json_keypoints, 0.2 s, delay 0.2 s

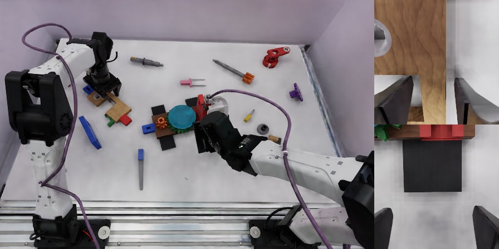R 287 -92 47, 68 19 -71, 28 -96 1, 62. L 471 272 17, 16 20 -97, 77 -64 0, 34. Camera -2 3 704, 46 -3 -89, 0 -100 3
{"right": {"points": [205.7, -115.3, 132.8, 275.1, -52.8, 47.1, 298.3, -131.5, 47.7]}, "left": {"points": [452.4, 248.2, 132.6, 492.3, 255.0, 16.4, 450.7, 289.4, 16.7]}}

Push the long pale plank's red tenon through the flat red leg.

{"right": {"points": [205.7, -115.3, 132.8, 275.1, -52.6, 47.1, 298.4, -131.7, 47.7]}, "left": {"points": [452.4, 248.2, 132.3, 479.3, 265.5, 16.2, 463.9, 278.3, 16.2]}}
